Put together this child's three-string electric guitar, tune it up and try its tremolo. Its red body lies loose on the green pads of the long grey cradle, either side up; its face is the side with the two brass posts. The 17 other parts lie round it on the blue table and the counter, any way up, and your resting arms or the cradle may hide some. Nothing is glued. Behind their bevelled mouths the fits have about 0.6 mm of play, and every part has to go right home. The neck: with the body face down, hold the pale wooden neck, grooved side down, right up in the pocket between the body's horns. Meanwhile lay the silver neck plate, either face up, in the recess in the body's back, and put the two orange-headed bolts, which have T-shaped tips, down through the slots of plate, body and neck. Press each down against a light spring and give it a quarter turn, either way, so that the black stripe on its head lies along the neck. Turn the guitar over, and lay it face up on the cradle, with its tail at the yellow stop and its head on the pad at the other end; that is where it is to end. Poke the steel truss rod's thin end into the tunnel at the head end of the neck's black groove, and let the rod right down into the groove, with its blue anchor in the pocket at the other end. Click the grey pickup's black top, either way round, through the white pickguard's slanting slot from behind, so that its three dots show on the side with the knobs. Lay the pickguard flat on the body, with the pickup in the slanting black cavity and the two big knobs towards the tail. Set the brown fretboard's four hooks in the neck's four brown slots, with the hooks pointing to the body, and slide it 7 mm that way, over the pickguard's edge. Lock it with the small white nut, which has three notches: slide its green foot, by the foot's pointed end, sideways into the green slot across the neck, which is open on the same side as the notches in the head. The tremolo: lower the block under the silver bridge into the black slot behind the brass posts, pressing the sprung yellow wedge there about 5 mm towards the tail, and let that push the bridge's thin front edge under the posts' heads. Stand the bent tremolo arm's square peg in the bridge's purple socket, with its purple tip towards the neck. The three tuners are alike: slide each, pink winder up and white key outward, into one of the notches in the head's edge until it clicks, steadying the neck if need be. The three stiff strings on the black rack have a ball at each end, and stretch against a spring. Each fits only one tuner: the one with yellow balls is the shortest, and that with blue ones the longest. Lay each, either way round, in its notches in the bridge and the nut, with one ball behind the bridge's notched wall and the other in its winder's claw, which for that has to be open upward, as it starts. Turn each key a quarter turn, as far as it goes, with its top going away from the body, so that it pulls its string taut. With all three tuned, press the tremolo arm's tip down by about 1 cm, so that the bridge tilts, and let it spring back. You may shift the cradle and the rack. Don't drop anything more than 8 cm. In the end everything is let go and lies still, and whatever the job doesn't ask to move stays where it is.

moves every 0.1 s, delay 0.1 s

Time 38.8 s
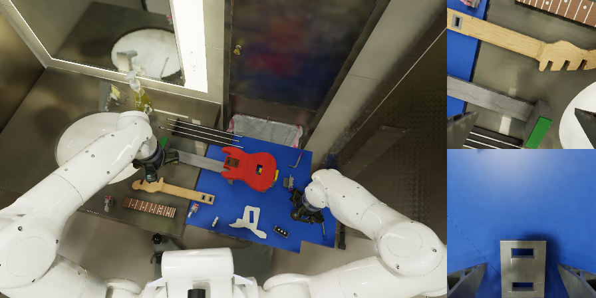C563 R578770317500600500439500579054e593640264 L451723347502599517400503492085e415623267

hold
hold
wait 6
R501500500500501501460
R501500500500501501460
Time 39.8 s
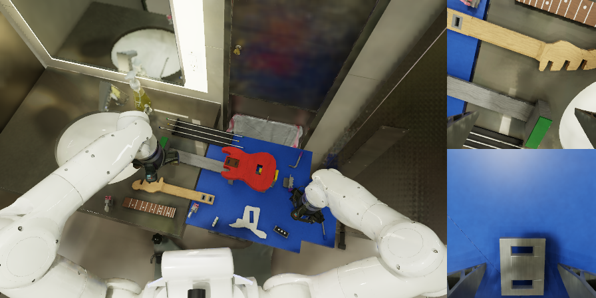C563 R578770317500600500439500579047e593640264 L451723347502599517400503492085e415623267

R500500499499500500461
R499500499499500500467
R499500499500500500467
R500500500500500500467
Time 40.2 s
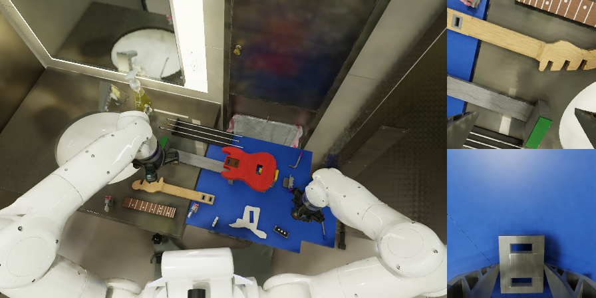C563 R578770317500600500439500580034e594640264 L451723347502599517400503492085e415623267

R500500500
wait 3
R497484502500501500490
R494468504500503500490
R481462516501508500490
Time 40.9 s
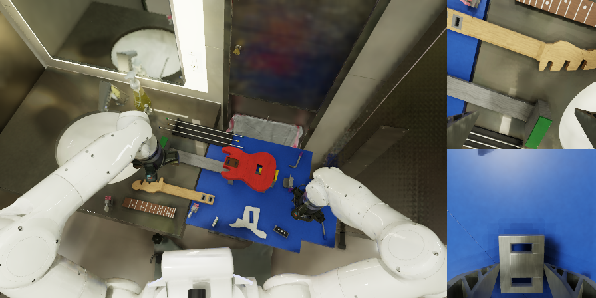C563 R578766317500600499441501581034e592639263 L451723347502599517400503492085e415623267

R468464524501513500490
R463466529501515500490
R462468528500515500490e485493516
R467475524500513499490e487496516
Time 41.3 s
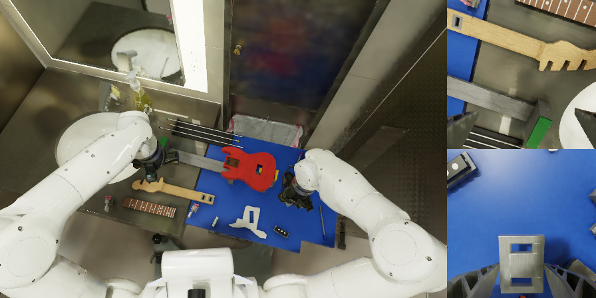C563 R564751326500600500458500591034e586633265 L451723347502599517400503492085e415623267

R472481521501511500490
R475484519500510500490
R484489513500506500490
R482492513500507500490
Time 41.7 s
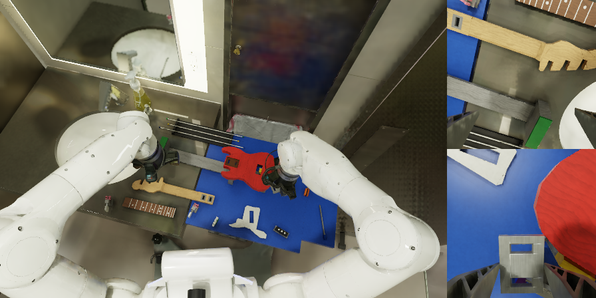C563 R553743334500600500472500596034e580631271 L451723347502599517400503492085e415623267

R476492516500511500490
R471490521500511499490
R482494513500507499490
R482498514500508500490
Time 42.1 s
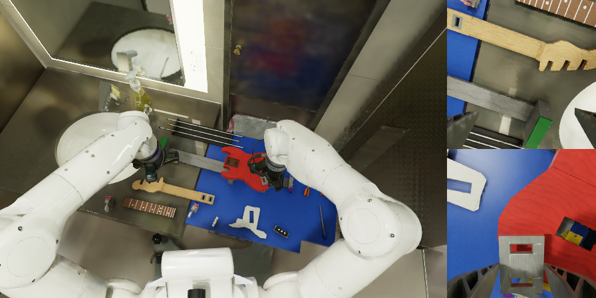C563 R543740340500600500485500599034e573630277 L451723347502599517400503492085e415623267

R476500518500512500490
R470499522501512500490
R481500514501507500490
R481503515500507500490
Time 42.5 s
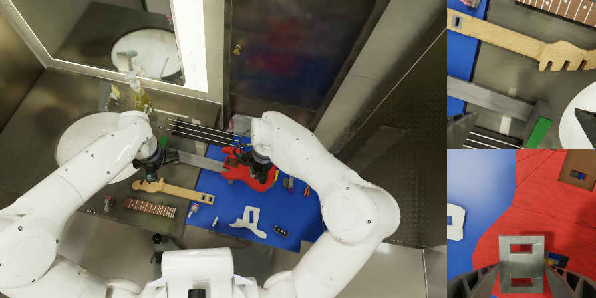C563 R534739347500600500500500600034e566631284 L451723347502599517400503492085e415623267

R475506518500511500490
R472507520501511500490e485513522
R482505514500508500490e492511515
R484504512500506501490
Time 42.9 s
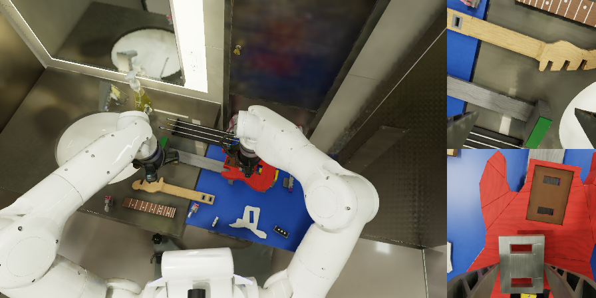C563 R525742353501600500513500599034e560635291 L451723347502599517400503492085e415623267

R484504511500507500490
R485503510500506500490
R489503509500505500490
R492502508500504500490
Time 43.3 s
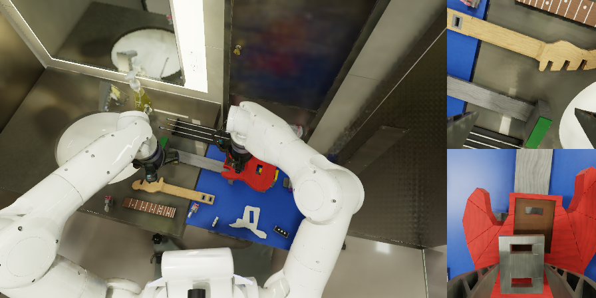C563 R518743357500600500522500598034e555638295 L451723347502599517400503492085e415623267

R493502506500503500490
R494501504
R494501504500502500490e489498501
R495501504500503500490e488497500
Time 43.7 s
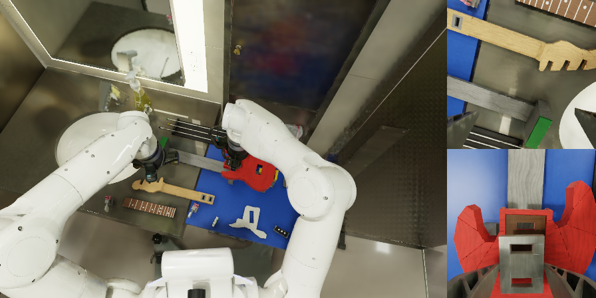C563 R515744359500600499525500597034e553639297 L451723347502599517400503492085e415623267

R497500505
R497500505501502500490
R498501502
R499500501
